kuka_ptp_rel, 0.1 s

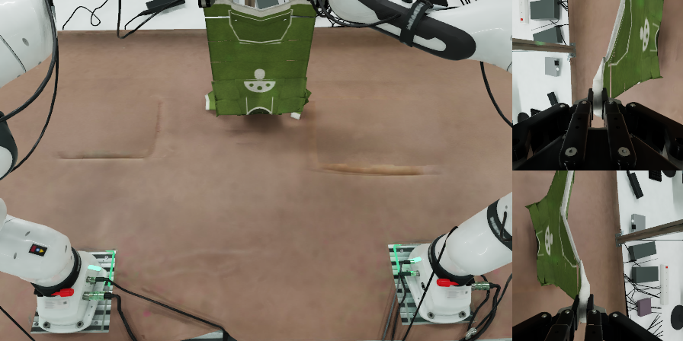R joints 28 -1 11 -94 -13 118 -44, 545 -144 515, 45 14 -88, 89 -8 44, 12. L joints -16 5 -26 -87 16 118 45, 552 95 516, 45 -15 -88, -89 0 -45, 12. Camera -233 20 1125, 45 -2 -89, -3 -100 1

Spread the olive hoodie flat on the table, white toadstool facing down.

R: PTP_REL {A1 0.00, A2 -0.02, A3 0.00, A4 -0.03, A5 -0.05, A6 0.01, A7 0.08}
R: GRIP(0.5)
L: PTP_REL {A1 0.01, A2 0.00, A3 0.00, A4 -0.04, A5 0.01, A6 0.05, A7 -0.07}
L: GRIP(0.1)
